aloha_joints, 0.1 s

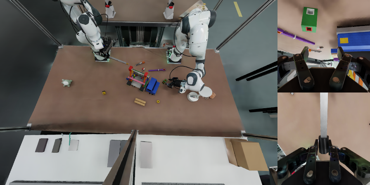R joints 40 -42 -3 -151 4 111 -28, 254 -303 325, -4 9 -100, 91 -40 -8, 24. L joints -39 27 40 -119 -53 93 -26, 437 349 136, -45 -59 -67, 81 -58 -3, 62. Camera 877 25 1053, -31 0 -95, -2 100 0
[-0.682, 0.469, 0.696, -2.071, -0.930, 1.631, -0.450, 0.73, 0.703, -0.733, -0.051, -2.631, 0.064, 1.935, -0.497, 0.29]

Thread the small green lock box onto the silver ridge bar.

[-0.649, 0.551, 0.672, -2.043, -0.878, 1.658, -0.297, 0.73, 0.666, -0.857, -0.020, -2.739, -0.017, 1.900, -0.480, 0.00]
